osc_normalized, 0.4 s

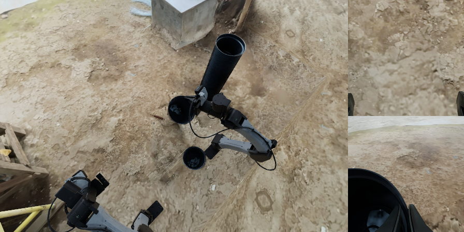R 268 -249 406, 95 23 -20, 21 -97 -8, 9. L 279 357 299, 46 1 -89, 0 -100 -1, 98. Camera 15 82 1114, 30 -28 -91, -68 -73 0

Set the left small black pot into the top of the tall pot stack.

[-0.123, -0.312, 0.517, 0.061, -0.183, -0.382, 0.91, 0.000, 0.000, 0.000, 0.000, 0.000, 0.000, -1.00]
